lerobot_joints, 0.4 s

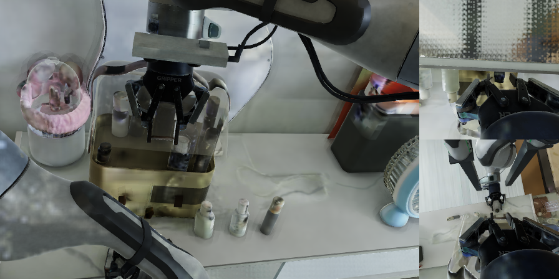R joints 137 -53 -95 -91 -36 80 54, 518 -124 266, -38 4 -92, 14 99 -2, 41. L joints -4 58 -50 -127 141 88 -148, 484 -99 18, 95 1 -32, -3 100 -7, 58. Camera -3 -3 751, 70 -28 -66, -20 -96 19
{"right_j1.pos": 136.5, "right_j2.pos": -52.6, "right_j3.pos": -95.0, "right_j4.pos": -91.1, "right_j5.pos": -35.5, "right_j6.pos": 80.5, "right_j7.pos": 53.6, "right_grip.pos": 47, "left_j1.pos": -4.2, "left_j2.pos": 57.9, "left_j3.pos": -49.9, "left_j4.pos": -127.5, "left_j5.pos": 140.6, "left_j6.pos": 87.5, "left_j7.pos": -148.0, "left_grip.pos": 66}

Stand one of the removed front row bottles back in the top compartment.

{"right_j1.pos": 136.4, "right_j2.pos": -52.8, "right_j3.pos": -94.8, "right_j4.pos": -90.9, "right_j5.pos": -35.7, "right_j6.pos": 80.9, "right_j7.pos": 53.0, "right_grip.pos": 0, "left_j1.pos": -3.6, "left_j2.pos": 56.2, "left_j3.pos": -51.3, "left_j4.pos": -129.5, "left_j5.pos": 139.4, "left_j6.pos": 86.8, "left_j7.pos": -147.9, "left_grip.pos": 66}
